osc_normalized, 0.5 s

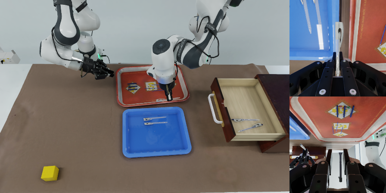R 373 -188 158, -8 83 -56, -100 -10 0, 20. L 507 118 111, 0 22 -98, -100 -6 -2, 9. Camera 1049 -38 875, -59 3 -81, 2 100 2

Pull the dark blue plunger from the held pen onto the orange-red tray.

[0.000, 0.000, 0.000, 0.000, 0.000, 0.000, 0.54, 0.303, -0.173, -0.076, -0.169, -0.008, -0.012, 0.99]
